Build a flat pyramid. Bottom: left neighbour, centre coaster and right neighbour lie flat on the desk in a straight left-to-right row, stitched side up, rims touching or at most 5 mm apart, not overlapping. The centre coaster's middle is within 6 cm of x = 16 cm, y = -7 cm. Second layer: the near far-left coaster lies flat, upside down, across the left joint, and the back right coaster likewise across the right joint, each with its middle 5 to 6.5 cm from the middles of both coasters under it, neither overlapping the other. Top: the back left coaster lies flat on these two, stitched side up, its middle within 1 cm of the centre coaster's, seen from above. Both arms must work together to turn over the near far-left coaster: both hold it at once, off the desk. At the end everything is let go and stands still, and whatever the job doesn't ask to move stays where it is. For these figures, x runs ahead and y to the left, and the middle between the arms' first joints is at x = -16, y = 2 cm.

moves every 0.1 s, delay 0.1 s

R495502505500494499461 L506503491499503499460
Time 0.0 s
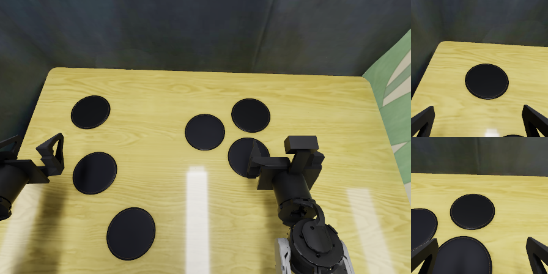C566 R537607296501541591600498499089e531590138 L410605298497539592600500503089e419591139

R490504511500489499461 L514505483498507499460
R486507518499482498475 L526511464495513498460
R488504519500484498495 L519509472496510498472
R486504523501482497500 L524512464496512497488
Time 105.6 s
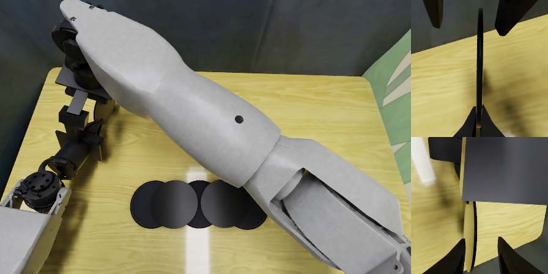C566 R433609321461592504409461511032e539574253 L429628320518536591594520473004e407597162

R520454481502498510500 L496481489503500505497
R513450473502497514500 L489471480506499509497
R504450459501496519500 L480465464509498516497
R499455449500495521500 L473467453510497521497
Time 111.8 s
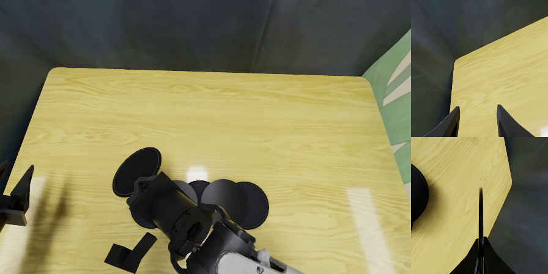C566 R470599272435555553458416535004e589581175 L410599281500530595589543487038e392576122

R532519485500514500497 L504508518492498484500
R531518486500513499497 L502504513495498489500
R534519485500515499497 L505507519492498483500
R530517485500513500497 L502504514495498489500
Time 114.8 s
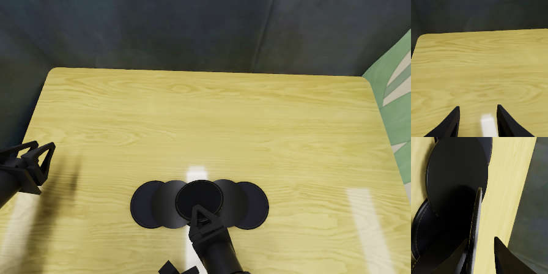C566 R495622261464553577477415547025e591571145 L413605294513547588599500486038e404589138

R506516483
R506516483
R507513483
R507511482
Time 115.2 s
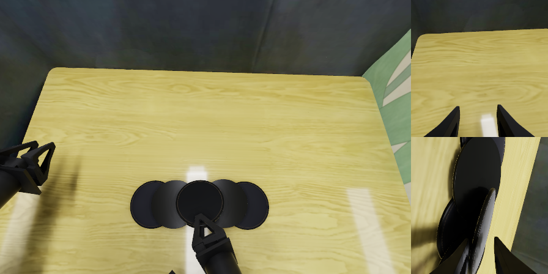C566 R497627257463553577477415547025e592568142 L413605294513547588599500486038e404589138

R507504483
R507498486
R505495491
R502492495
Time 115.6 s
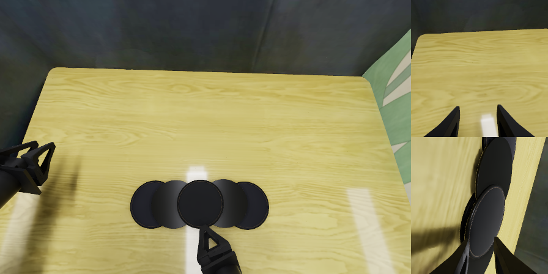C566 R499628251464554576476416548025e594565139 L413605294513547588599500486038e404589138

R501496497
R502500497
R502503497
R501503497
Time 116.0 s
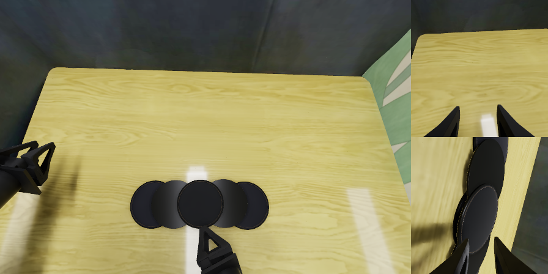C566 R499625251463553576477415547025e595564139 L413605294513547588599500486038e404589138

R501503498
R501502498
R501502498
R501501498
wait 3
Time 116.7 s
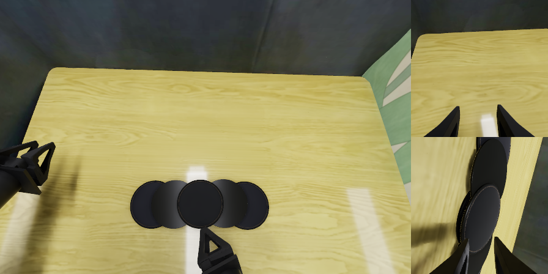C566 R499626251463553576477416548025e595563139 L413605294513547588599500486038e404589138

hold
R500494500500500501500 L500499500500500500540
R500488500 L500500500500500500540
R503476500500504506500 L500500500500500500538
R506467501499509511500 L500500500500500500519
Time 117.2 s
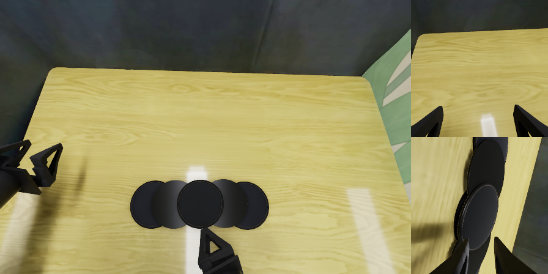C566 R500623251463554576479416549025e596562138 L413606294512547587599500486077e404589138

R509461499498514518540 L500499500500500500508
R510460497497517523540e499484477
R511463496496518524540e496485476
R510466496497517522531
